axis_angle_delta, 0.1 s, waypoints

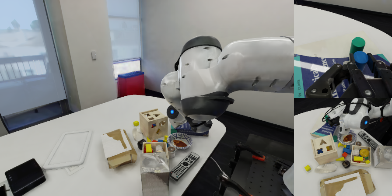R 516 -366 101, 6 -87 -50, -99 -11 7, 29. Camera 155 518 612, 60 -71 -37, -77 -63 -4

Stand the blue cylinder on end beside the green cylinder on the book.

position: 0.0 0.0 0.0; rotation: -0.64 -0.21 0.74 0.4; gripper: 0.0
